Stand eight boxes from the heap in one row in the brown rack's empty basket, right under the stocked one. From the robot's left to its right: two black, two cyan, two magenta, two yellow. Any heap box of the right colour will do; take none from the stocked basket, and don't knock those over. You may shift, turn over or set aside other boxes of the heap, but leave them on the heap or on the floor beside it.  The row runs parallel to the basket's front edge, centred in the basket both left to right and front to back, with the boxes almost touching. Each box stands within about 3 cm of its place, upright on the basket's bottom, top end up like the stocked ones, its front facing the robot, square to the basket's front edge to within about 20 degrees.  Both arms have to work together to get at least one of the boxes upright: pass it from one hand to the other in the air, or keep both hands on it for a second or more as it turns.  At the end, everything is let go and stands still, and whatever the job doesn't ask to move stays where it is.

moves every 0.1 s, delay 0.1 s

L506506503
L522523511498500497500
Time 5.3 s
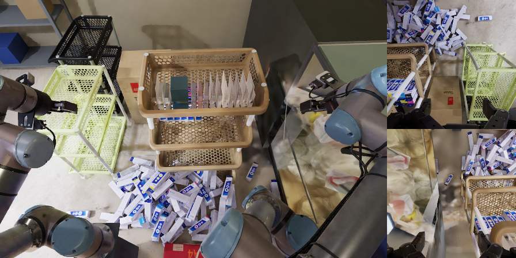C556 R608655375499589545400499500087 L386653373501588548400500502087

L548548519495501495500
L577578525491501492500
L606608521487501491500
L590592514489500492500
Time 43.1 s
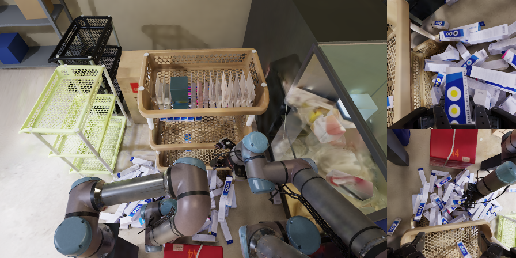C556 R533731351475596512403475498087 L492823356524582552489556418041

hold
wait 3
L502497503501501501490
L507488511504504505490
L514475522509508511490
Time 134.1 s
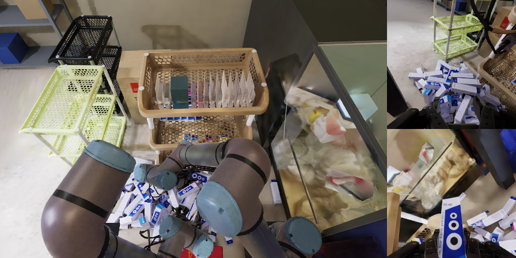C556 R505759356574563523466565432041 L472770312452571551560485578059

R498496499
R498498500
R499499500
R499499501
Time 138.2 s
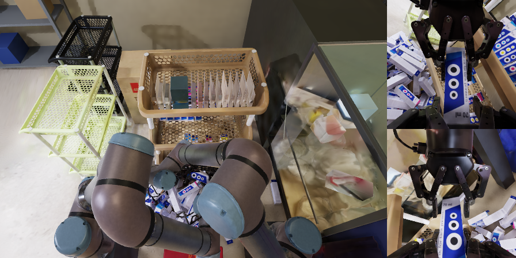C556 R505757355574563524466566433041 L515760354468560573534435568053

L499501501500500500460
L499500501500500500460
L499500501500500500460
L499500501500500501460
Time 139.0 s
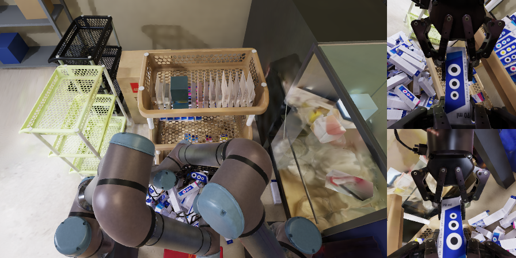C556 R505757356574563524466566433041 L515760354468560573535436568041

R499498499499500500522 L500499501
R499497500500500500505
R498491500 L504496501
R496485500 L506493502
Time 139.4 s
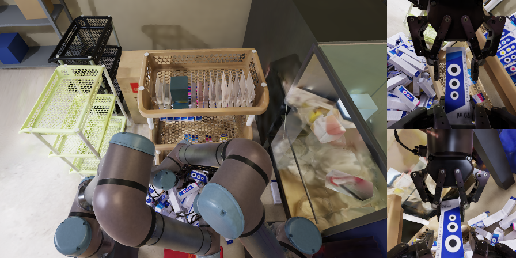C556 R505757355575562523466565432062 L515760354468560573535436568041

R496480500 L509491503
R495477500 L510489503
R495476500 L511488503
R495477499 L510488503
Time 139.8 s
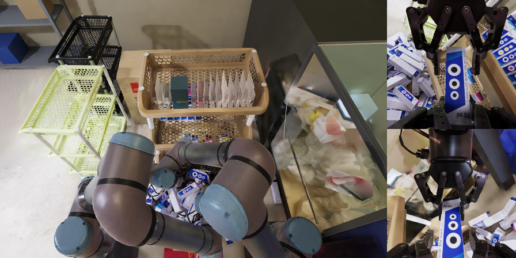C556 R504753355575562523466566433063 L516759355467560573535436568041

R496480499 L509489502
R496482499 L508490502
R496483500 L508491502
R496484500 L507491502
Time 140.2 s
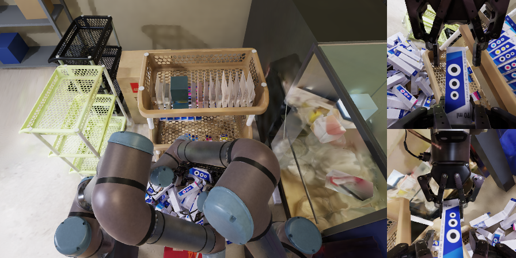C556 R504749355575562523466566433063 L519756355467560573535436568041

R496485500 L507492502
R496486500 L507492502
R497487500 L506493502
R497488500 L506493501
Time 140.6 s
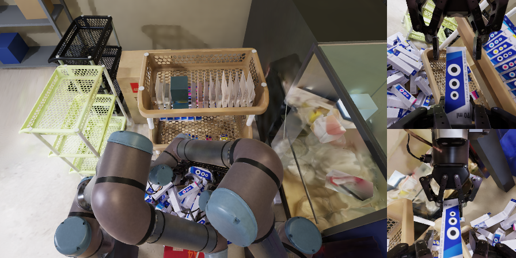C556 R503745355575562523466566433063 L520755356467560573535436568041

R497489500 L505494501
R497490500 L505494501
R497491500 L504495501
R497491500 L504495501
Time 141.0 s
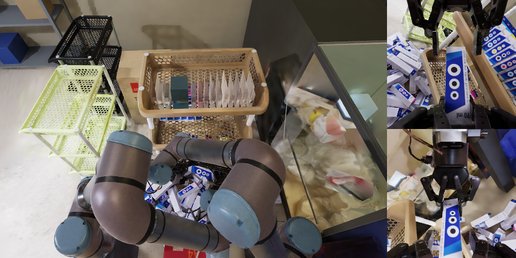C556 R503743354575562523466566433063 L521754356467560573535436568041

R498492500 L504495501
R498493500 L503496501
R498493500 L503496501
R498494500 L503496500
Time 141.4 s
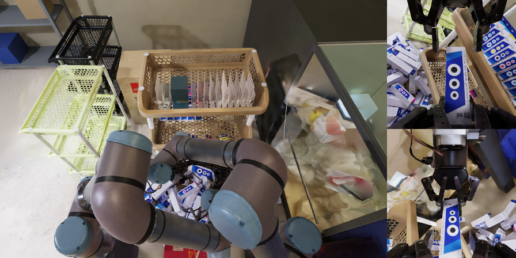C556 R502741354575562523466566433063 L522753356467560573535436568041

R498494500 L503496500
R498494500 L503496500
R498494500 L503496500
R498494500 L503497500
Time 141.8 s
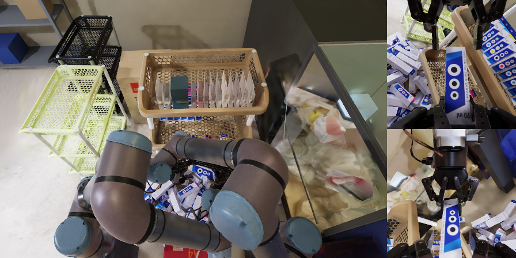C556 R502740354575562523466566433063 L522752356467560573535436568041

R498494500 L503497501
R498494500 L502497501
R497494500 L502497501
R497494500 L502497500
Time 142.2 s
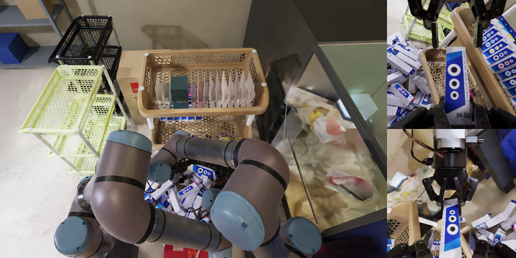C556 R502739354575562523466566433063 L523752357467560573535436568041

R498495500 L502497500
R498496501 L502497500
R498497501 L502497500
R498498501 L501498500
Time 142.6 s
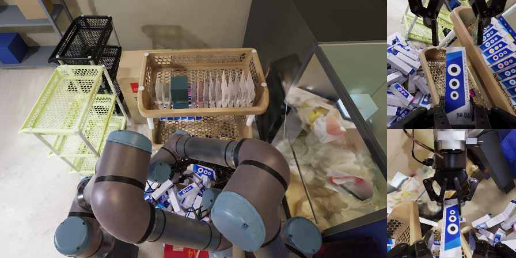C556 R502738354575562523466566433063 L523752357467560573535436568041

R499498501
hold
hold
hold
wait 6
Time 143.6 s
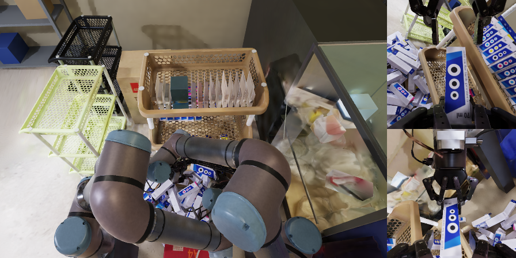C556 R502738354574563523466566433063 L523751357468560573535436568041

R498493503501502503500
R493471510503508513500
R487437521507515526500
R482397532512522542500
R482356540516527555500
R486377533514522546500
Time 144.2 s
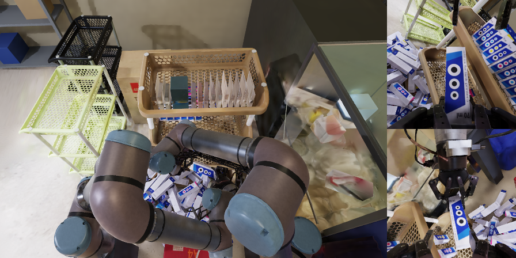C556 R499725359564574520447561441063 L523751357468560573535436568041

R492353532516523552500
R497390522512516538500
R503366519515516544500
R504398513512512532500
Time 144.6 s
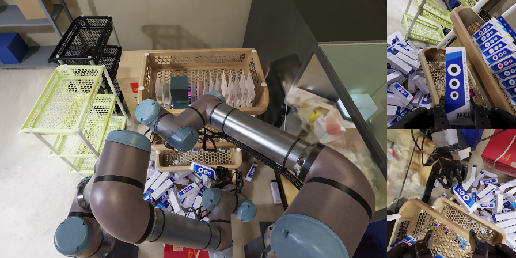C556 R496693367534591523417540461063 L523751357468560573535436568041

R510379509515512537500
R514377503516510536500
R514390500514508532500
R511419498510506523500
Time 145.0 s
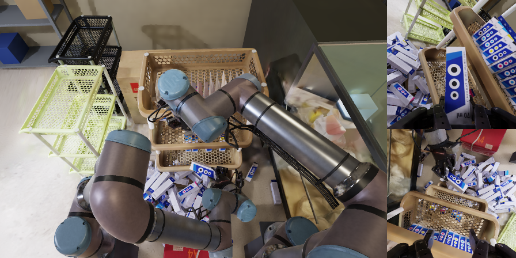C556 R498664370508594533405517474063 L523751357468560573535436568041

R508450498506503514500
R504473498503502507500
R502488499502501503500
R501495499
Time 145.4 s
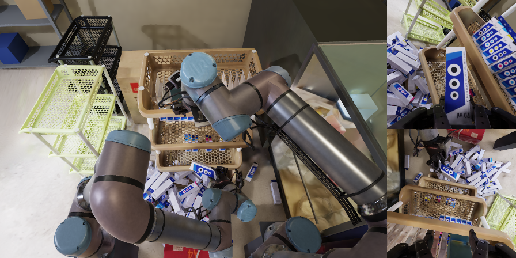C556 R501649369496592539402505479063 L523751357468560573535436568041

R500498500
hold
hold
hold
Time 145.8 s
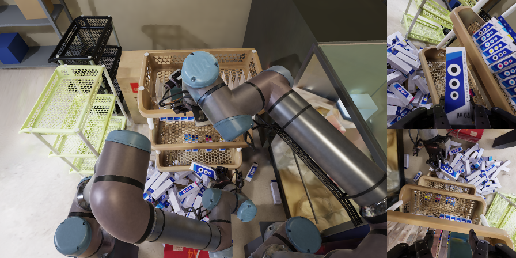C556 R501648369495591540402504479063 L523751357468560573535436568041

hold
L500501501501499499490
L501504503501499497490
L502509506502497494490
L502516511504496491490
L501523517505494488490
L500529522507492484490
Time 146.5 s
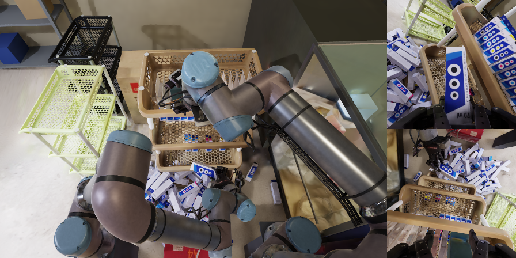C556 R501648369495591540402504479063 L524753358469560573531433568041

L499535526508490480490
L497539531510489477490
L494541534511487473490
L490543538512486471490
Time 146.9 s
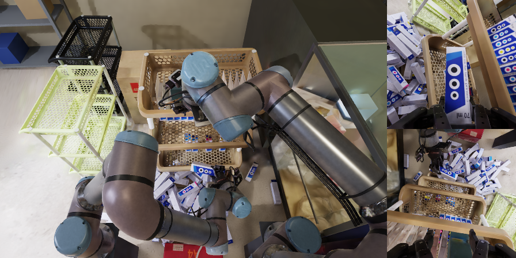C556 R501648369495591540402504479063 L525761363473561575514426565041

L486543540513484468490
L481542542514483466490
L476540544514482464490
L470537544515481463490
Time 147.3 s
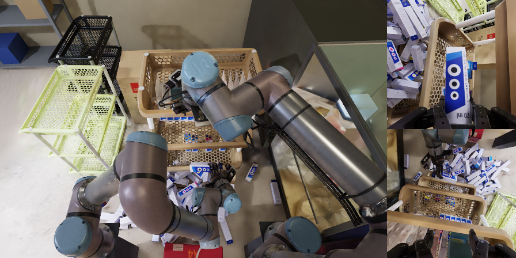C556 R501648369496591540402504479063 L523771373480560578486420558041

L464534544515480462490
L457530543516479461490
L451526542516479460490
L446521539517479460490
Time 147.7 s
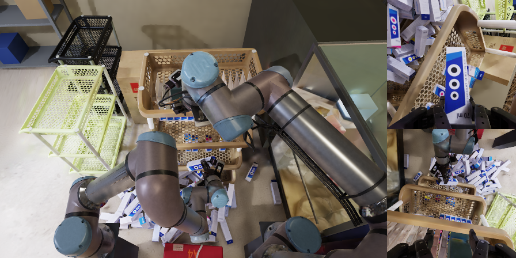C556 R501648369496591540402504479063 L515779383485556582452424543041

L441516537517479460490
L437511533517479461490
L434507530517480462490
L432503526516481463490
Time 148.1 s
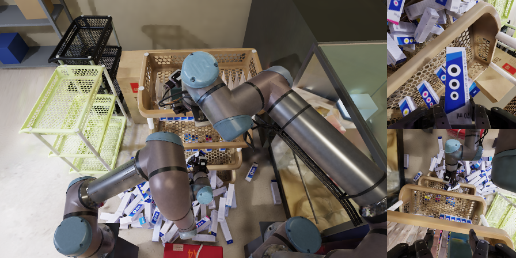C556 R501648369496591540402504479063 L503784393489550586422442523041

L432500523516482465490
L432497519515482466490
L434495515514484469490
L437493512513485471490
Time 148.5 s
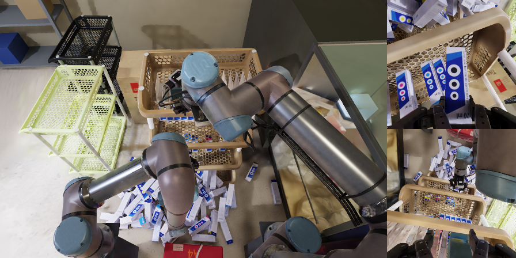C556 R501648369495591540402504479063 L487784399489542590406466504041

L442492509512487474490
L448492507510488477490
L455493505509490481490
L463494503507492485490
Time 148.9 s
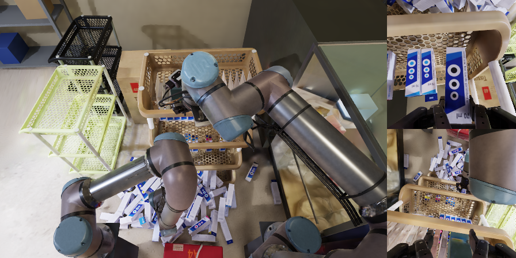C556 R501648369495591540402504479063 L474782402488536592401489491041

L473496502505494490490
L482497501503496494490
L489498501502498496490
L493499500
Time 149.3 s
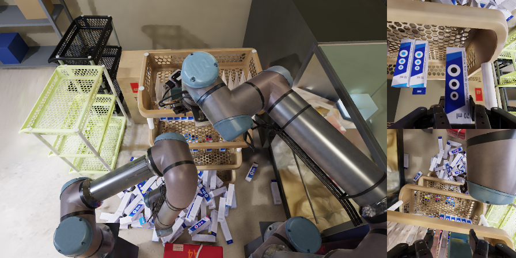C556 R501648369495591540402504479063 L467781403486533593401500486041

L496500500
L497500500
L497500500
L498500500
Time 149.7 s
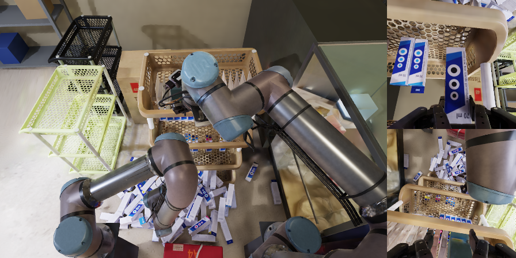C556 R501648369495591540402504479063 L466781403487533593401502485041

L498500500
L498500500
L498500500
L498500500
L498500500
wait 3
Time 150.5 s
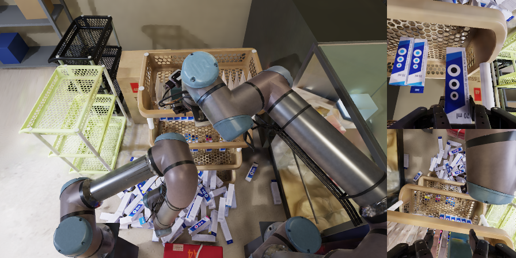C556 R501648369495591540402504479063 L466781403486533593401502485041

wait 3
L501504505
L501508509500501500490
L502512514500502500490
L502514516500503500490
L502516518500503500490
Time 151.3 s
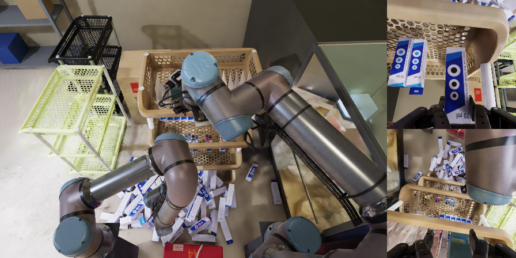C556 R501648369495591540402504479063 L466782405487533594401501486041

L502516518500503500490
L502516519500503500490
L502514516500503500490
L502514516500503500490
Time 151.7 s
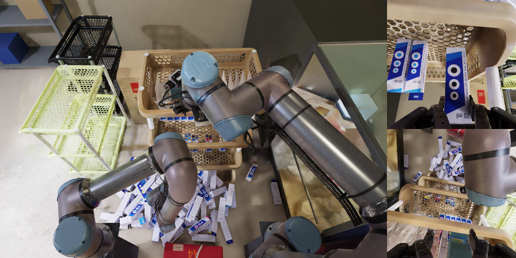C556 R501648369495591540402504479063 L466786409489533594401501488041

L502514516500503500490
L502515517500503500490
L502516518500503500490
L502516519500503500490
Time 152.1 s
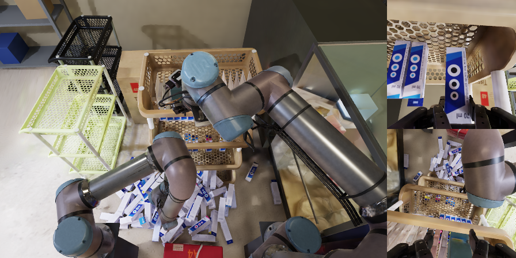C556 R501648369495591540402504479063 L466790413491533594400501490041

L502517519500504500490
L502517519500504500490
L501514516500503500490
L501514516
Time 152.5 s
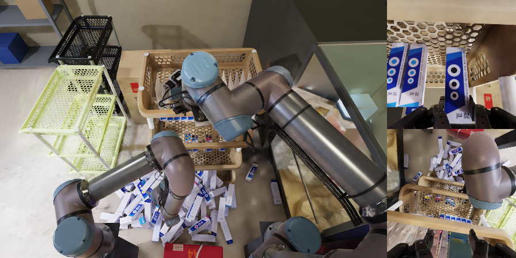C556 R501648369495591540402504479063 L467794417494533594400501493041

L501513517500503500490
L502514518
L502513517499503500490
L501511518497502500490
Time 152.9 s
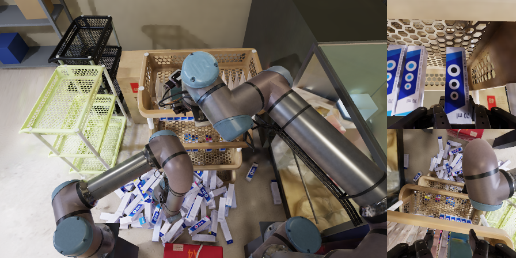C556 R501648369495591540402504479063 L467797421496533594400501495041

L501509520494502500490
L500507517494501500490
L500505519493501499490
L501504520492500499490
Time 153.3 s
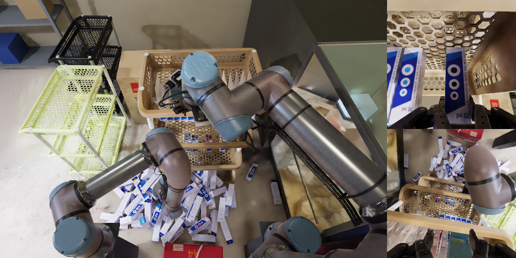C556 R501648369495591540402504479063 L467800426497536593400500497041

L501502516494500499490
L501503512495500499490
L501504507
L501503504498500499514
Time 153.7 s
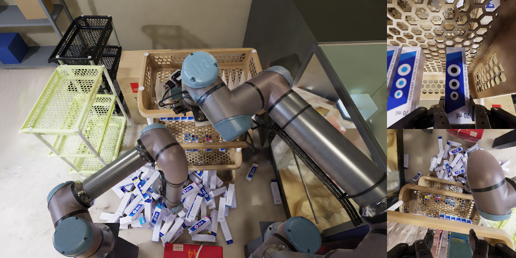C556 R501648369495591540402504479063 L467801429497541591400500497041

L502502503499500500512
L502501502500500500512
L502500501500500500512
L502500501500500500509
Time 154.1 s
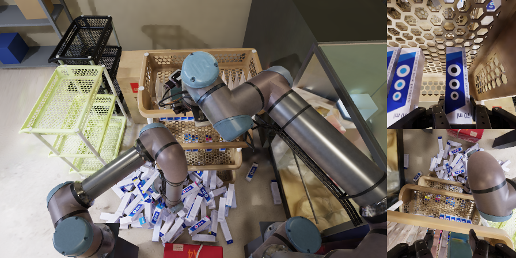C556 R501648369495591540402504479063 L467802430497543590400500497048

hold
L501499496
L501499492
L502498488
L502497486
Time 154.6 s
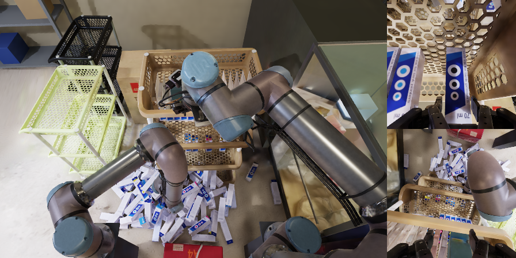C556 R501648369495591540402504479063 L467802429497543590400500497053

L503497486
L503496487
L503497488
L503497489
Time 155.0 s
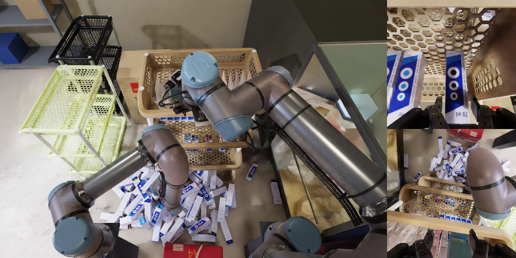C556 R501648369495591540402504479063 L467801426497543590400500497053

L502497490
L502497493
L502498494500500499519
L502499495500500499519
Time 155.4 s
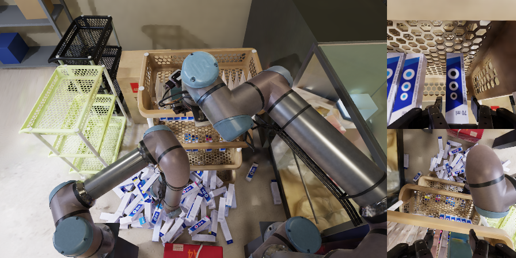C556 R501648369495591540402504479063 L467801424497543590400500497053

L502500495500500499519
L502501495500501499518
L502501495500501500505
L502502495
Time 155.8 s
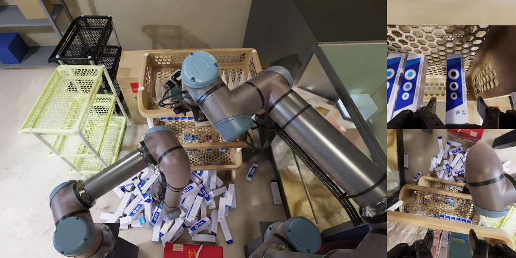C556 R501648369495591540402504479063 L467801422497543590400501497071

L502503495
L502502495
L501502496
L501502496
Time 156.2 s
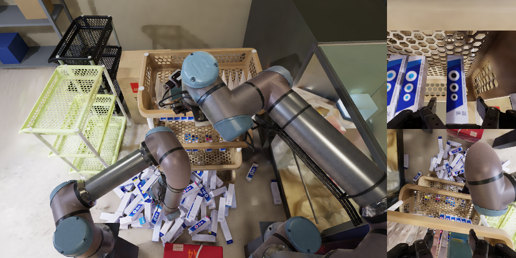C556 R501648369495591540402504479063 L467801421498543590400500497071

L501502496
L501502496
L501502496
L501502495
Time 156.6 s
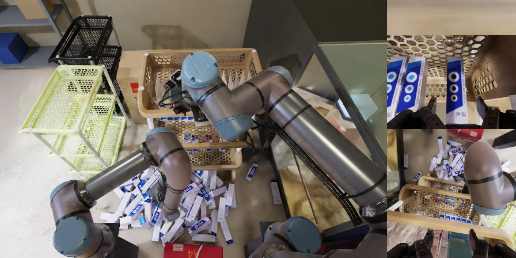C556 R501648369495591540402504479063 L467802421498543590400500497071

L501502495
L501502496
L501501497
L501501498
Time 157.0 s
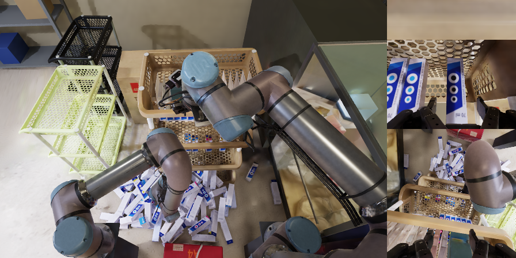C556 R501648369495591540402504479063 L467802420498543590400500497071

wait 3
L504499497
L513497491497502498500
L525493481493503496500
L537489467487504494500
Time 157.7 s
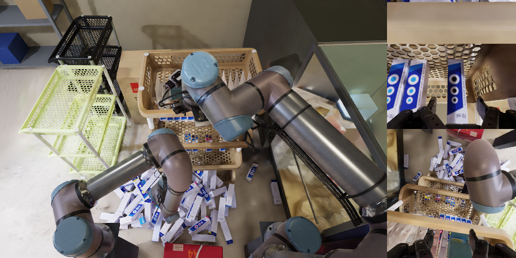C556 R501648369495591540402504479063 L468802418498543590400501498071

L545485450482505493500
L545483432477504493500
L538481415474502493500
L525480400471499495500
